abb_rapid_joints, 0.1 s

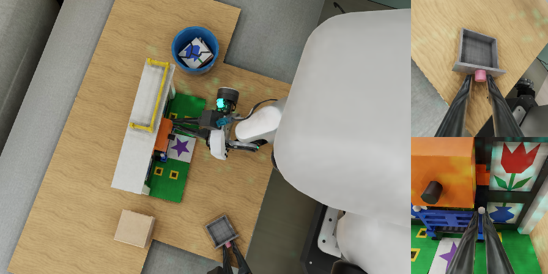R joints -23 -3 44 26 22 -32 -11, 318 -30 85, 97 15 -19, 15 -99 2, 5. L joints 3 53 -45 5 -47 -23 -11, 141 161 29, 46 -72 -52, -59 -69 42, 18. Camera 202 130 955, 6 -17 -98, -94 -34 0
T_ROB_R: MoveAbsJ [-22.8,-2.9,43.6,26.2,21.5,-31.5,-11.0], vmax, fine, tool0;
T_ROB_R: g_MoveTo 5.3;
T_ROB_L: MoveAbsJ [2.7,53.2,-45.1,4.6,-47.5,-22.9,-11.0], vmax, fine, tool0;
T_ROB_L: g_MoveTo 18.0;

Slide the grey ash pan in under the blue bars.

T_ROB_R: MoveAbsJ [-22.9,-2.5,43.4,27.4,21.8,-31.1,-12.0], vmax, fine, tool0;
T_ROB_R: g_MoveTo 0.0;
T_ROB_L: g_MoveTo 17.5;
